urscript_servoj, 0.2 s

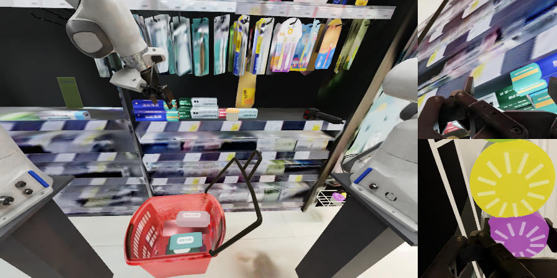R joints -69 100 13 -77 -14 167 -138, 303 -934 -534, 8 22 -97, -98 17 -4, 62. L joints -65 -14 9 -153 41 157 -59, 280 182 114, 40 -19 -90, 54 84 7, 88. Camera -306 2 268, 88 -3 -48, -2 -100 1
servoj([-1.2117, 1.7474, 0.2244, -1.3427, -0.2458, 2.9079, -2.4136]) # right
rq_move(74) # right
servoj([-1.1430, -0.2489, 0.1599, -2.6669, 0.7235, 2.7380, -1.0355]) # left
rq_move(0) # left

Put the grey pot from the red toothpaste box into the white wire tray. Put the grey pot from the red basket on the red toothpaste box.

servoj([-1.2165, 1.7451, 0.2237, -1.3562, -0.2473, 2.9305, -2.4186]) # right
rq_move(25) # right
rq_move(1) # left
